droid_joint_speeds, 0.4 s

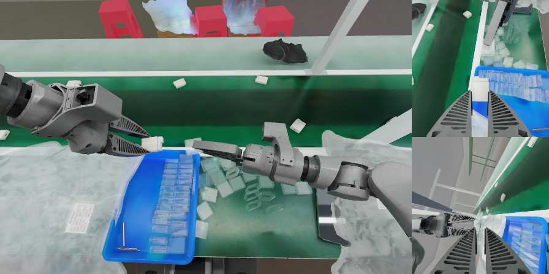R joints -58 -51 -31 -81 111 -60 28, 533 -30 186, 26 96 -8, 21 -13 -97, 17. L joints -21 63 101 -116 -47 47 -47, 535 112 195, 21 -40 -89, -98 -13 -17, 35. Camera 317 -57 585, 52 2 -85, 2 -100 -2

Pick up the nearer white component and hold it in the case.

[-0.03, 0.12, -0.02, 0.06, 0.06, 0.08, 0.00, 0.89, 0.01, -0.04, -0.01, -0.02, -0.03, 0.03, 0.04, 0.75]
